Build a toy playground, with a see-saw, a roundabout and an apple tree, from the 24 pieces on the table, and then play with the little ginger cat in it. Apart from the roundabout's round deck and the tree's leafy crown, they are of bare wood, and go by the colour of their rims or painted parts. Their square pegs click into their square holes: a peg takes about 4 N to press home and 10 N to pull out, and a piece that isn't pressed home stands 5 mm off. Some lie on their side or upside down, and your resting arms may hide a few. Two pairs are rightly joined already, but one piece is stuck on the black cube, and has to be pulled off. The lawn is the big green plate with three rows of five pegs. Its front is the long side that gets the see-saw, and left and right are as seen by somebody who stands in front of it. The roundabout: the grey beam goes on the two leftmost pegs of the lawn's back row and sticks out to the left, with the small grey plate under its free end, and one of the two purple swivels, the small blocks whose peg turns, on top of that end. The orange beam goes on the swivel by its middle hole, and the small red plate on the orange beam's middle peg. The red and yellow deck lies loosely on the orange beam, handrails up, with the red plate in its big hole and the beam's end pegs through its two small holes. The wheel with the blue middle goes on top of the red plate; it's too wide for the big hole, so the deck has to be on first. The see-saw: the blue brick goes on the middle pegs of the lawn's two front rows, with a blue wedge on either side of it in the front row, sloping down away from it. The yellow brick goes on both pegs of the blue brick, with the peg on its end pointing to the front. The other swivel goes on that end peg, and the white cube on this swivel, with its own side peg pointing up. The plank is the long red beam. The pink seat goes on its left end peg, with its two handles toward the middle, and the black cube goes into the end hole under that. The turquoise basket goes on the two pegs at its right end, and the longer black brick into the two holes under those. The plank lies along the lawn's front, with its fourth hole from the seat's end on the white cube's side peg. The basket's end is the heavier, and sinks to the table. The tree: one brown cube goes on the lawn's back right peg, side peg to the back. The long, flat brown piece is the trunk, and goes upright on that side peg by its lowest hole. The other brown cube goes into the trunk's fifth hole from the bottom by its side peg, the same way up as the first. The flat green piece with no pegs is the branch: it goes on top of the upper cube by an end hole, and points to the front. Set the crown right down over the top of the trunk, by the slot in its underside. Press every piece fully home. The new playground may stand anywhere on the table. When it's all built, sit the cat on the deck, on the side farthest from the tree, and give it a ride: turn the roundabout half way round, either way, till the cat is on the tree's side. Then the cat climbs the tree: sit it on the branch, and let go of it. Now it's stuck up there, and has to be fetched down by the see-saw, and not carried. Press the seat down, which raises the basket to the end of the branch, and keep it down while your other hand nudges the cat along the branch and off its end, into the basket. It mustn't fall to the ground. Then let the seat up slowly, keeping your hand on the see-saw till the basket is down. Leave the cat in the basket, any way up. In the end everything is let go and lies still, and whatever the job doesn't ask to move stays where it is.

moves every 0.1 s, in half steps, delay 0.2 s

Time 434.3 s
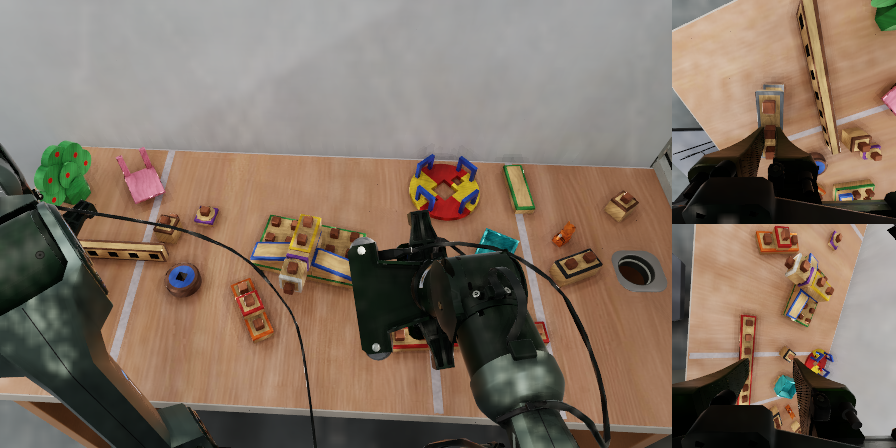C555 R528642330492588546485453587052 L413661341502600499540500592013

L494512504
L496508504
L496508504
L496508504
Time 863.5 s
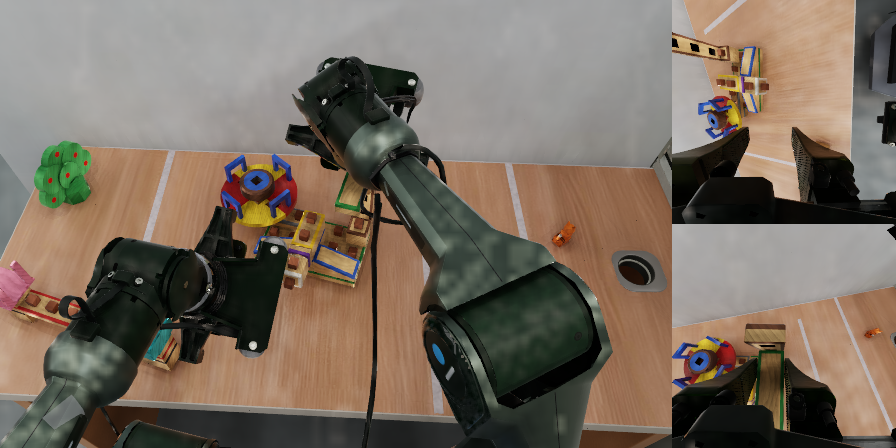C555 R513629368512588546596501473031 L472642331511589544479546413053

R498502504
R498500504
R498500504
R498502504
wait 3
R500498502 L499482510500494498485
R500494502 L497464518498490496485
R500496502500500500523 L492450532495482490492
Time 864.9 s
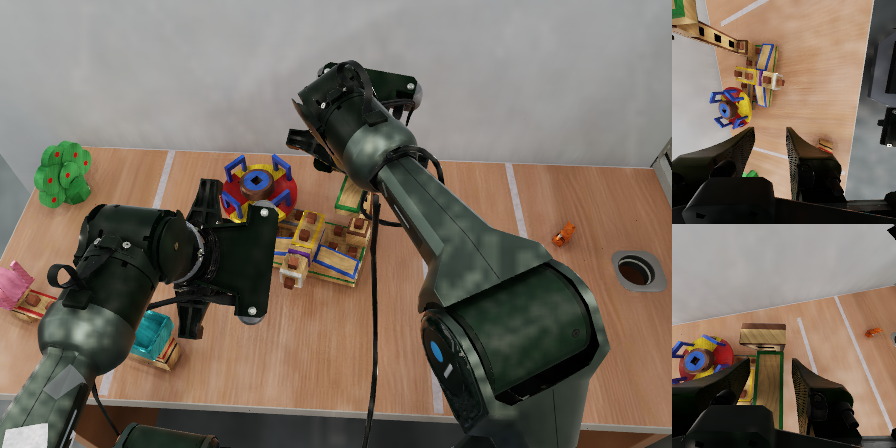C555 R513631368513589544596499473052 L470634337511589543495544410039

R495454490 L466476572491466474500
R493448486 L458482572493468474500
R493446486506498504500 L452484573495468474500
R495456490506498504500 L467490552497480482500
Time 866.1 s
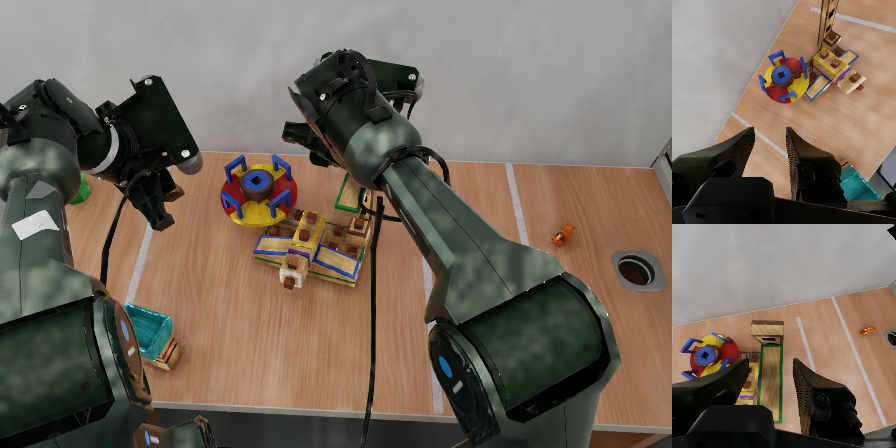C555 R512624366512588546596501473052 L447630365522587544553528420039

L436504539503478484500
L432506538505478484500
L428508538505478484500
L426510536505478484500
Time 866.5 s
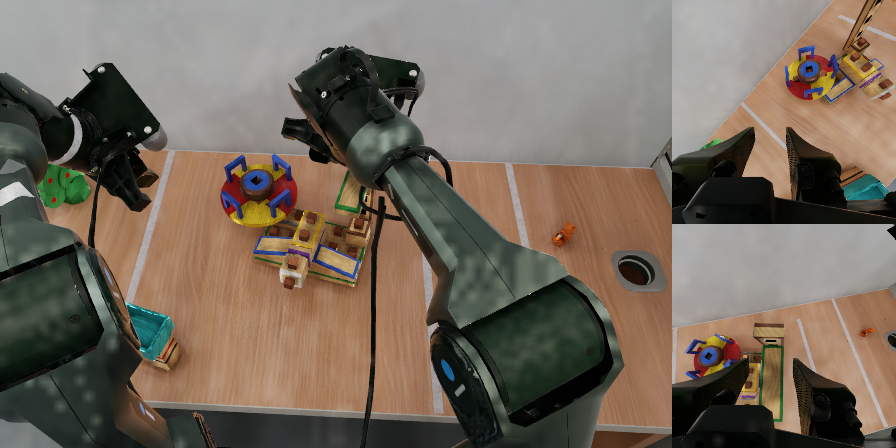C555 R512624366512588547596501474052 L437632371524584548566523428039

L422512532505480484500
L419512528507480486500
L419512526507478486500
L419516522507478486500
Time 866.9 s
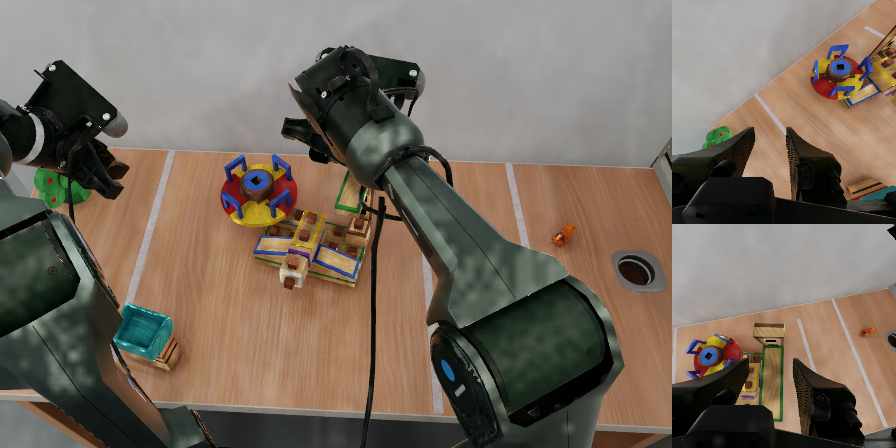C555 R512624366512588547596501474052 L424635376524581554577517439039

L417518520507478486500
L415520518507478486500
L415522514507480488500
L415524512509480487500
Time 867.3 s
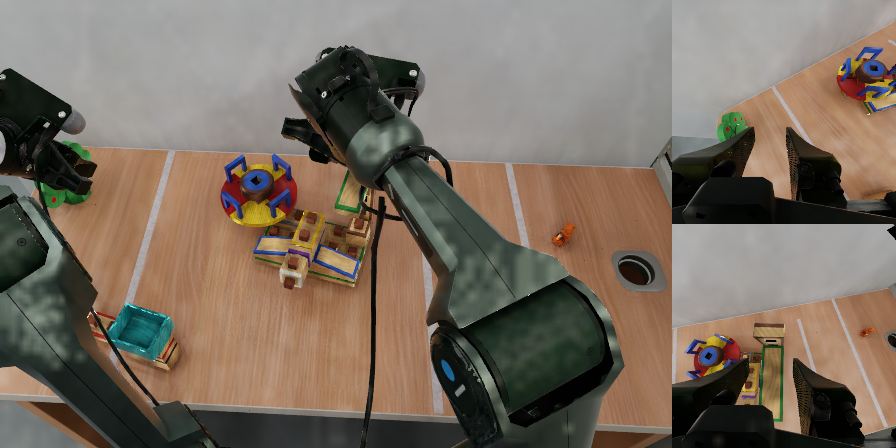C555 R512624366512588547596501474052 L410639378524577559586511451039

L420524510509480489500
L446516509508488494500
L452514509506490496500
L456514508506492496500
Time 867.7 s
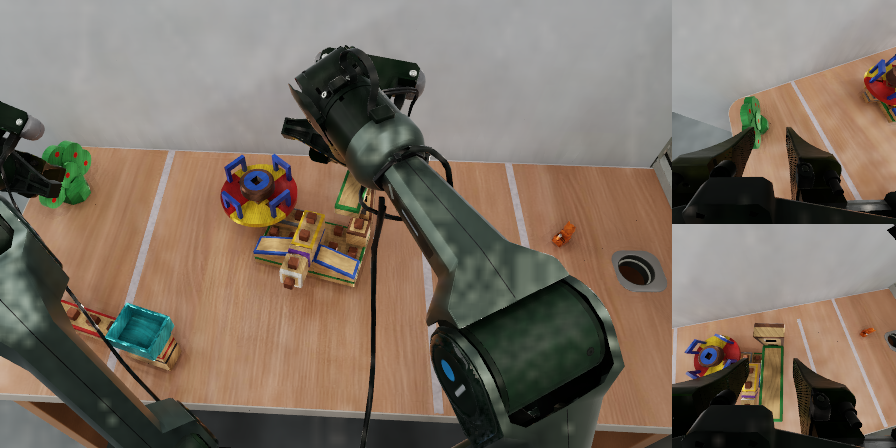C555 R512624366512588547596501474052 L398644379523574564592505461039

L456516508506492496500
L460516506504492496500
L466512506504494498500
L474510507
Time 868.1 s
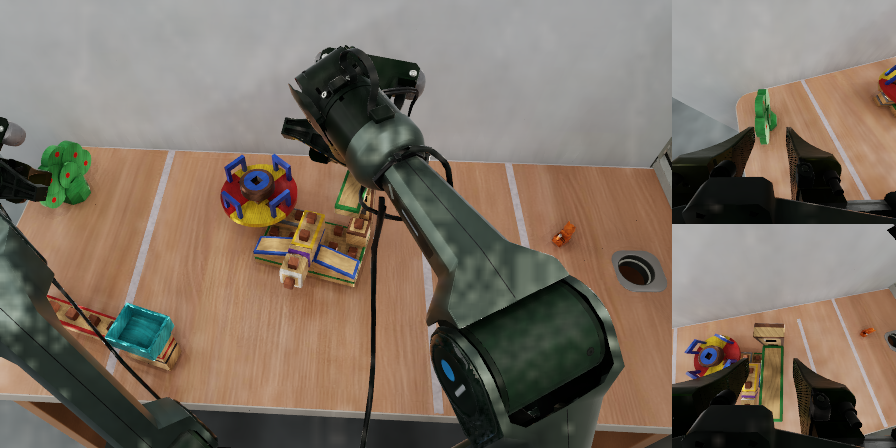C555 R512624366512588547596501474052 L392647379522572566594502466039

L480508509504498500500
L484508509
L484510509502498500500
L484510509
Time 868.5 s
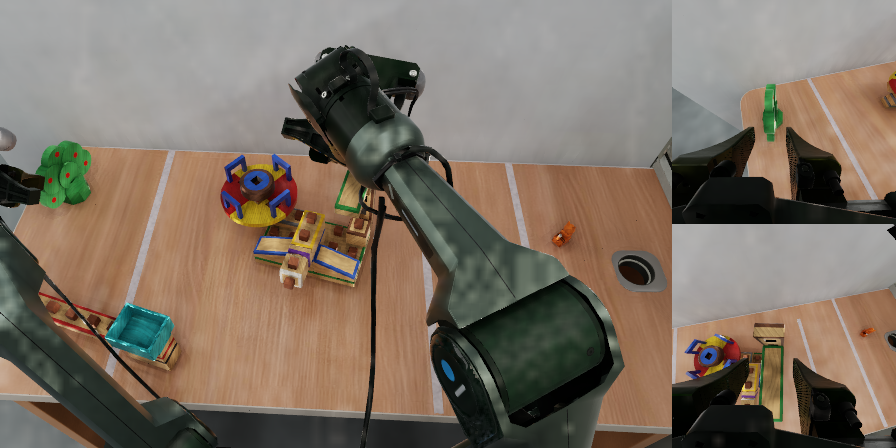C555 R512624366512588547596501474052 L389650380522571567595500468039

L484508509502498500500
L486502509
L490498507
L492496504
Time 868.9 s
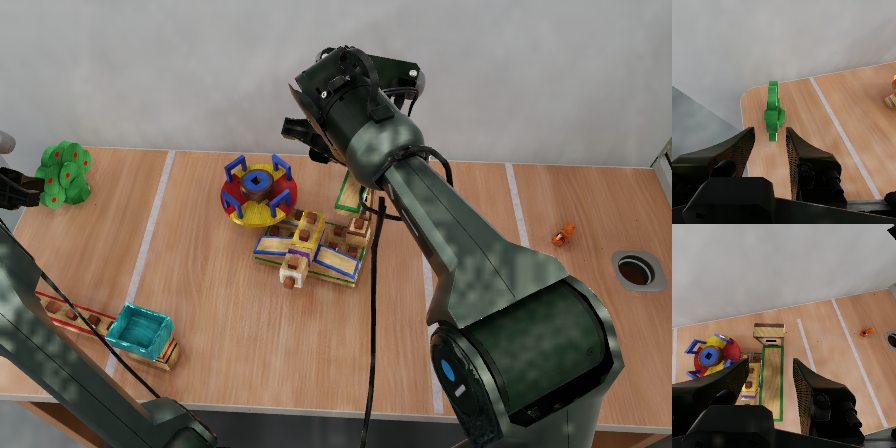C555 R512624366512588547596501474052 L388652380523571567595499469039

L494496504
L494496504
L494496504
L494496504
L496498502
hold
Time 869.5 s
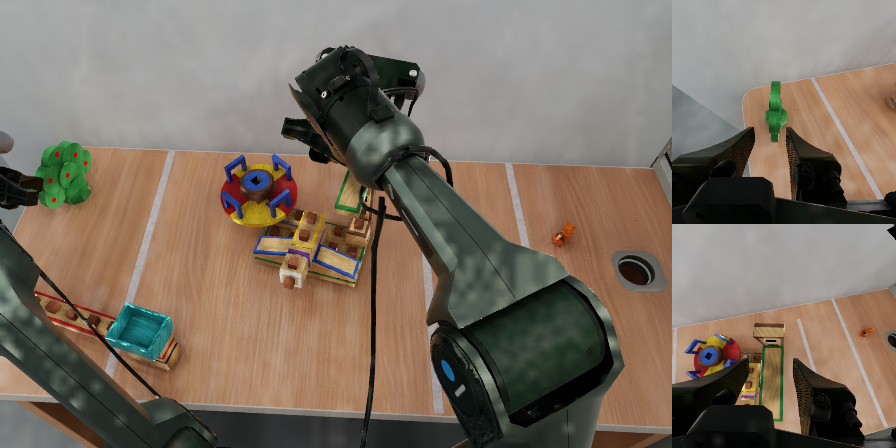C555 R512624366512588547596501474052 L387651381522571567595499469039

hold
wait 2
L508512506
L514524507500502500500
L516526507
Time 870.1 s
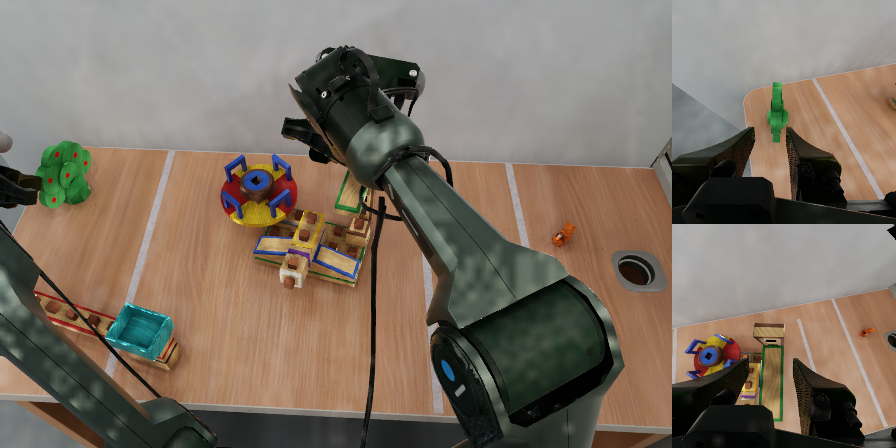C555 R512624366512588547596501474052 L387651381522570568595500469039

L517528511
L519524517
L519520519
L517518517
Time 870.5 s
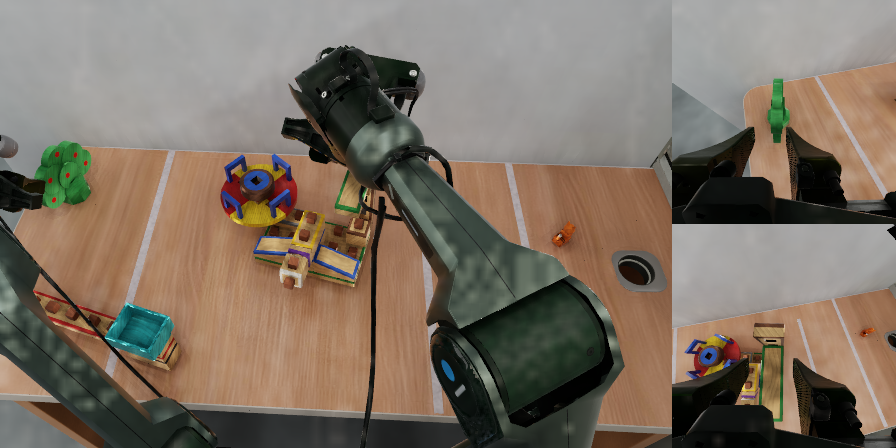C555 R512624366512588547596501474052 L387655382521570568595501470039

L515514511
L513514511
L515514513
L515514513
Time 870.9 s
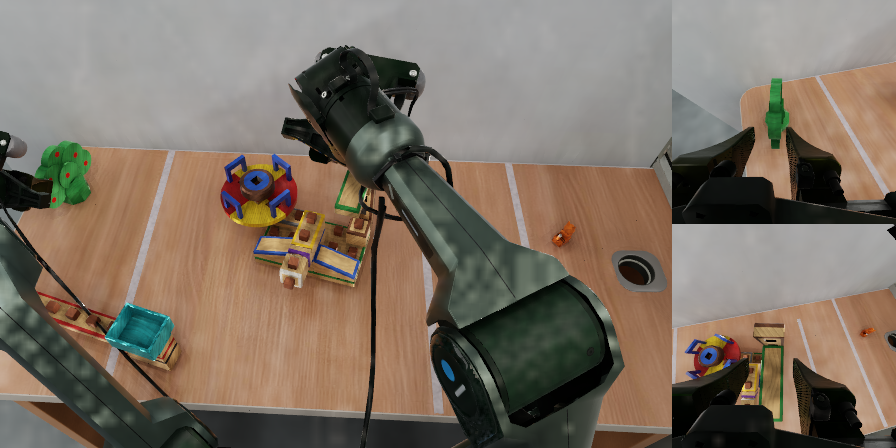C555 R512624366512588547596501474052 L388657384521570568595501470039

L513508511
L512506507
L510502505500504500461
L510502505500504500461
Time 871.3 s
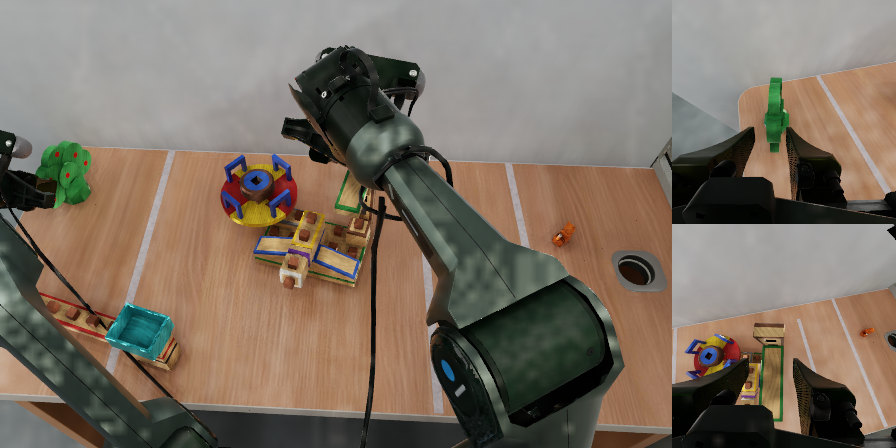C555 R512624366512588547596501474052 L389658385521570568595500470039

L510502503500504500476
L510502503500502500485
L510500503500502500485
L508500504500502498485
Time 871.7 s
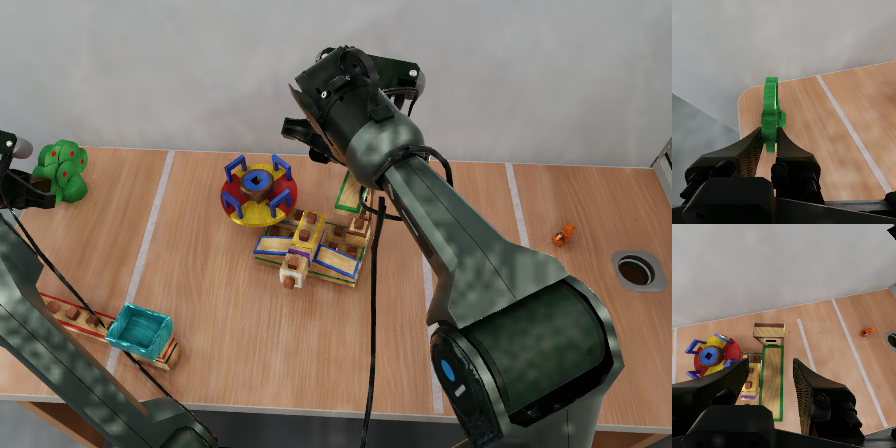C555 R512624366512588547596501474052 L389658385521570568595501469016

L508500502
L504500500
L504500500
hold
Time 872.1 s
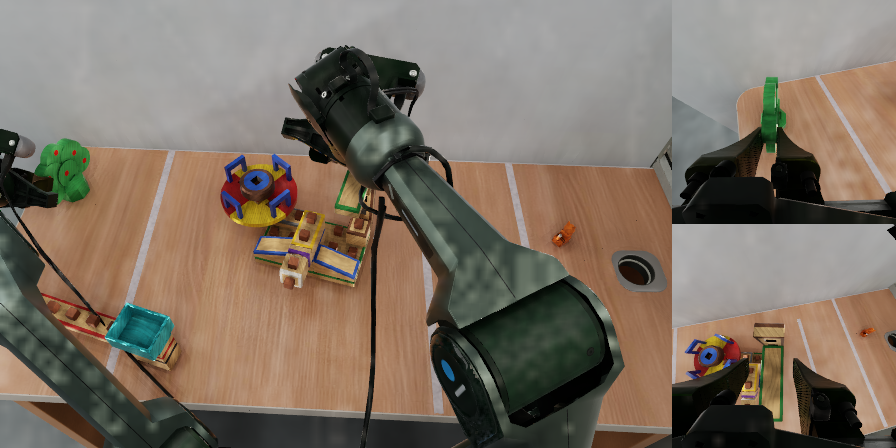C555 R512624366512588547596501474052 L389658386522570568595501469016

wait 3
R494486502502496502516 L504480498
R488472505504492506516 L504460498
R478466503504480508508 L512440501
R468466504503472510500 L514422507
R464474502501466510500 L525408511502498506490
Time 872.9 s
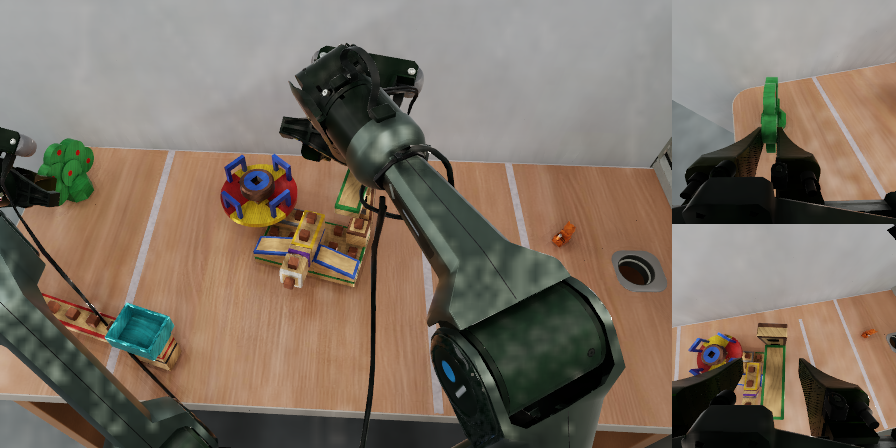C555 R510622366508588547598503478067 L391657386524570567595497468016

R462482504501466510500 L533404512502496506490
R466486506500470508500 L533412510502496506490
R466486508502470508500 L534414508504494506490
R466488510502468508500 L538414506504494504490
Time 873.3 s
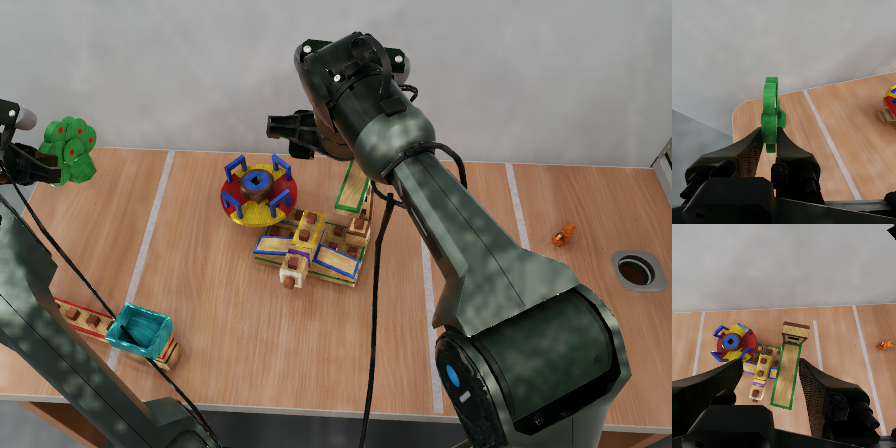C555 R505620365495589545600507496067 L397645388524571567595498468016

R466490510502468508500 L540418506504494504490
R464492510502468508500 L544418502504492504490
R465494512502468508500 L548420499504492504490
R465496514502470508500 L544424498506492504490
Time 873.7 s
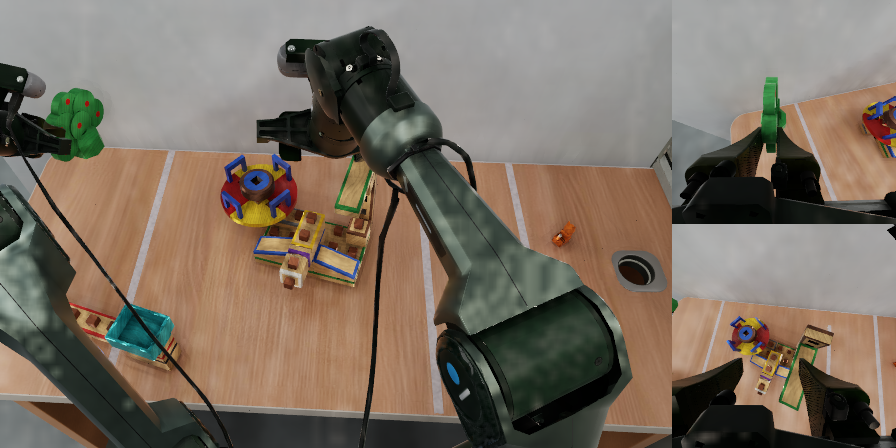C555 R500619364484589543598511513067 L405633390522570568595499470016

R465494514504470508500 L546424496506492504490
R463494514506470508500 L550424493508492502490
R465494514506470508500 L550428491506492502490
R465494516507470510500 L551428487508490502490
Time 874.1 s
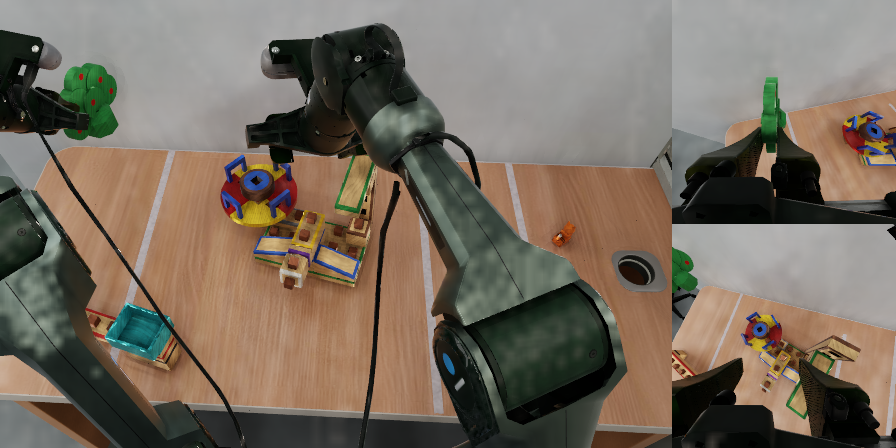C555 R495619364473588539594515530067 L414622389521568570596499472016

R463492516509470510500 L553428485508490502490
R465492516509470512500 L551432483510490501490
R465490518511470511500 L551432483512490501490
R465488520511470511500 L551434479514488501490
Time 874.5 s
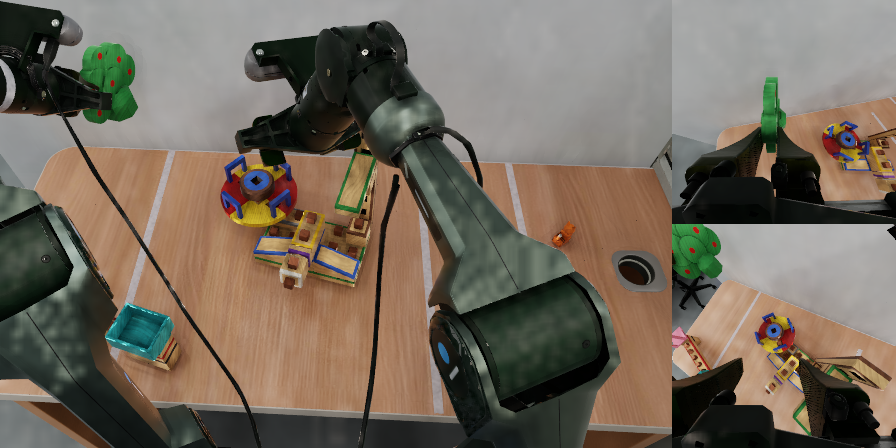C555 R489618364463586535587518547067 L425613387521567572596498473016

R465488520513472511500 L547436480514488501490
R461488520515468513500 L551440475516488499490
R457486522517464515500 L553444473516488499490
R469488522515476511500 L531458480514488501490
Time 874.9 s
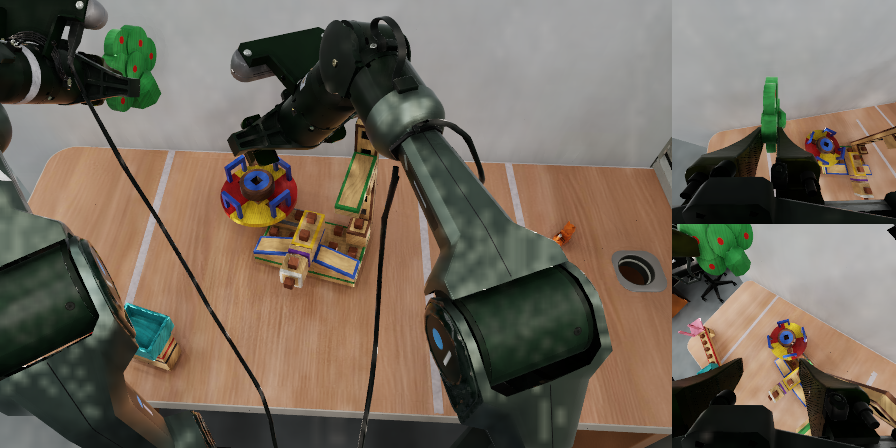C555 R484618365452582531576521562067 L436605383521563575597497476016

R469484524517476513500 L521470485512490501490
R465482526521472515500 L515478485512490499490
R460480530525466517500 L511492487512490501490
R458478532527464519500 L507500490512490501490
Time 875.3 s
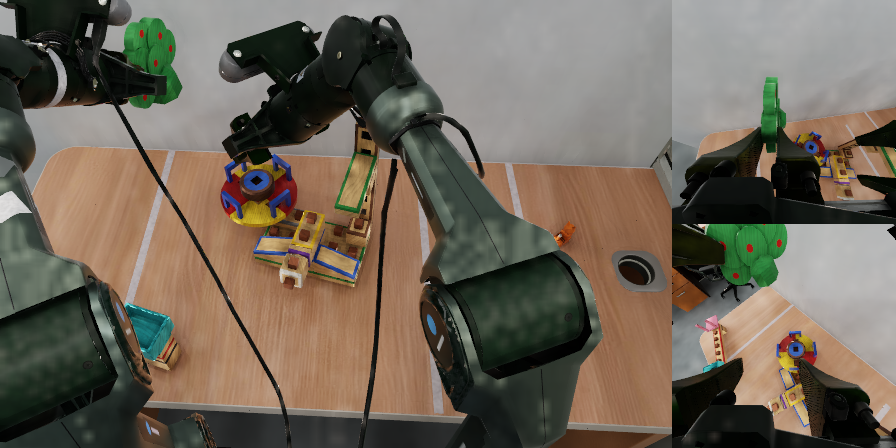C555 R479616367442576528563520575067 L444602379521560577597495477016

R460476536531466520500 L498494496512490503490
R460476538533468520500 L492484502510492503490
R462476542535472522500 L488476505510494505490
R462476544535474522500 L488474505510494505490
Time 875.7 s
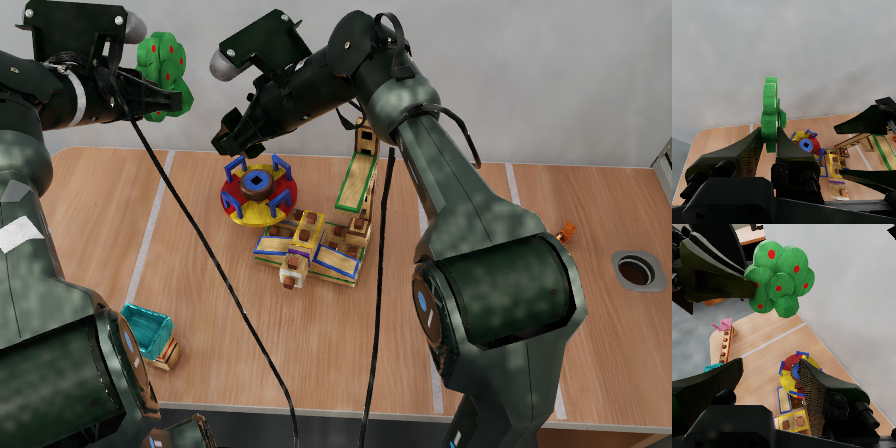C555 R472614371429566525544514589067 L446605377520560578598494479016

R465476550537476522500 L486474505510494505490
R467476552539478522500 L486474505510494505490
R467482554539480520500 L488478505508494504490
R469488554537484518500 L492484504506496502490
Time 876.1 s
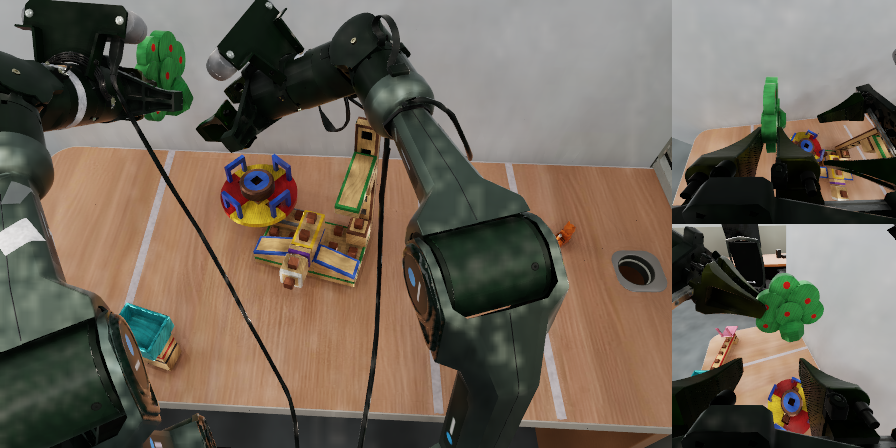C555 R466611376418552523528501596067 L446604377519558579598495480016

R478492541527490515500 L494490502
R480496535521494511500 L496496500
R479498529515496509500
R479502527512496507500
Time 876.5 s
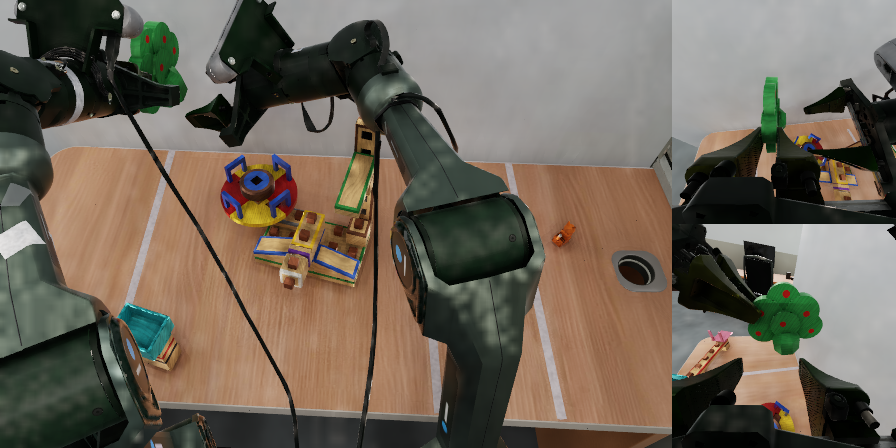C555 R461611382412542523520488597067 L445602378517557581598497481016

R483500521508496506500
R485502517506498506500
R483502513504498506500
R483504513504498504500
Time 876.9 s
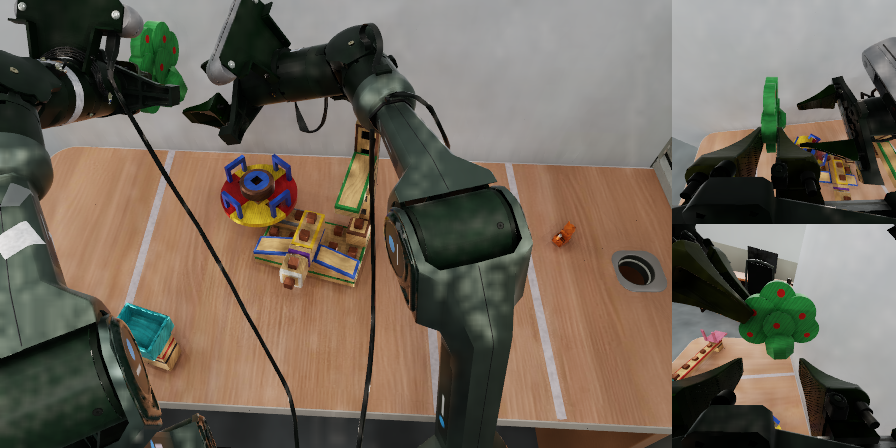C555 R459612385411539524518483597067 L445602378517557581598497481016

R483506513502498504500
R483506513502498504500
R487504511
R491500511
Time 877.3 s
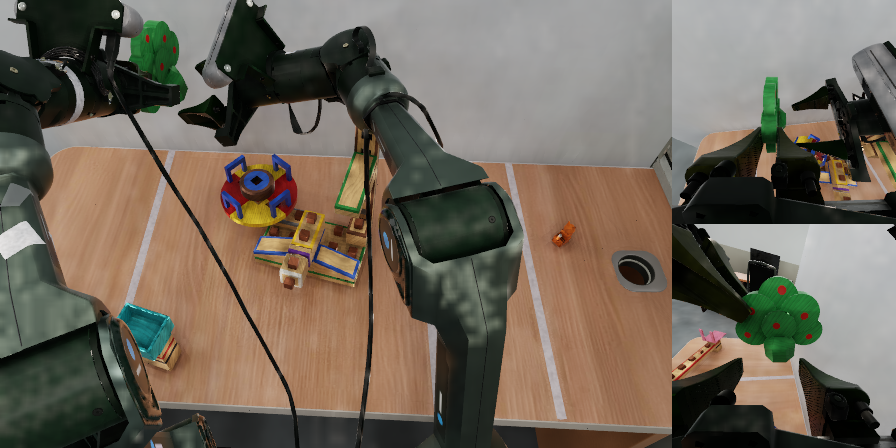C555 R457614386410537522517482597067 L445602378517557581598497481016

R494496508
R496494508
R496496508
R496496508
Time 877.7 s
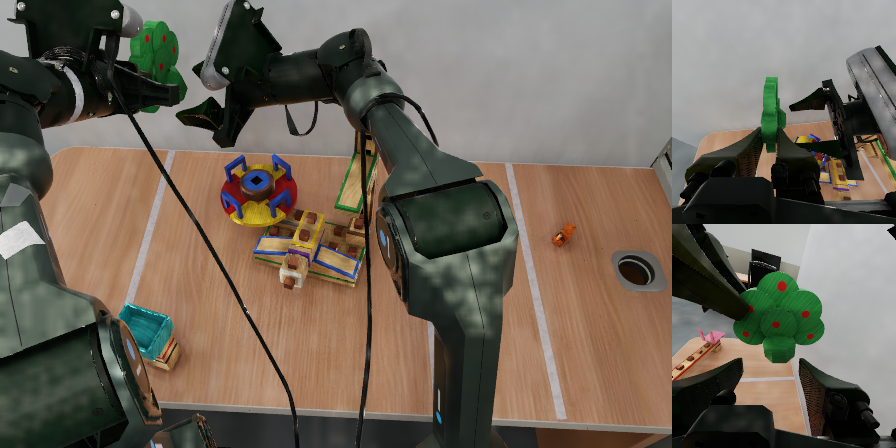C555 R456614386410537522516482597067 L445602378517557581598497481016

R496496506
R498498504
hold
hold
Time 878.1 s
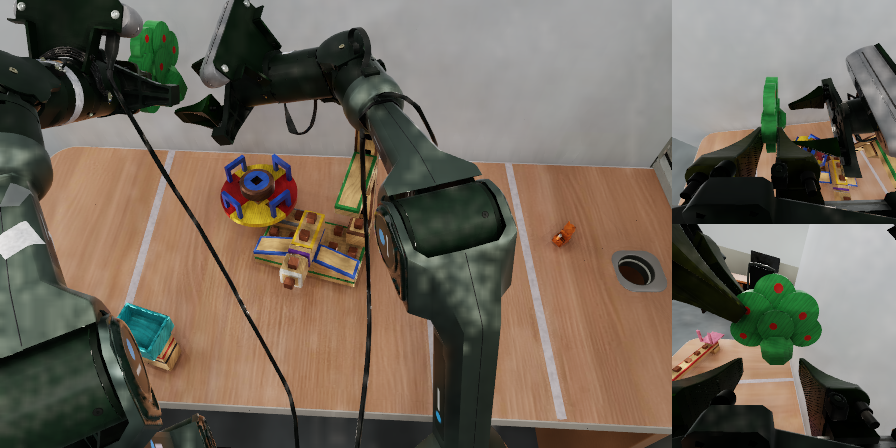C555 R456614387409536523517482597067 L445602378517557581598497481016

hold
R488506509502500498500
R479512515504500498500
R479512515
R478514509
